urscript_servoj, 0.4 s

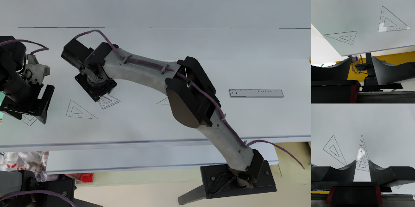R joints 55 140 122 -51 6 14, 315 116 34, 30 23 -93, 63 -78 1, 42. L joints -1 84 58 -60 0 13, 221 315 84, 7 1 -100, -25 -97 -2, 71. Camera -82 3 713, 45 -9 -89, -10 -99 5
servoj([0.9543, 2.4405, 2.1335, -0.8972, 0.1071, 0.2476]) # right
rq_move(132) # right
servoj([-0.0188, 1.4627, 1.0144, -1.0516, -0.0047, 0.2330]) # left
rq_move(46) # left

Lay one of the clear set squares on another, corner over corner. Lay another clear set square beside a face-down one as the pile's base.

servoj([0.9399, 2.5305, 2.2681, -0.9543, 0.0888, 0.2299]) # right
rq_move(144) # right
rq_move(44) # left
